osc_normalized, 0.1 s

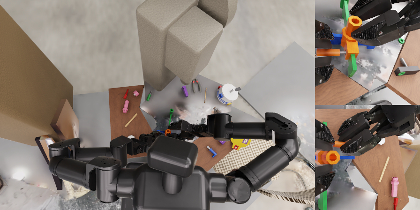R 279 -5 81, 9 70 -71, 99 -12 1, 24. L 250 51 44, 37 -54 -75, -86 10 -49, 13. Camera 20 58 1302, 32 1 -95, 6 -100 1

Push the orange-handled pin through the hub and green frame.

[0.000, 0.000, 0.000, 0.000, 0.000, 0.000, 1.00, -0.003, -0.001, -0.008, 0.000, 0.000, 0.000, 1.00]
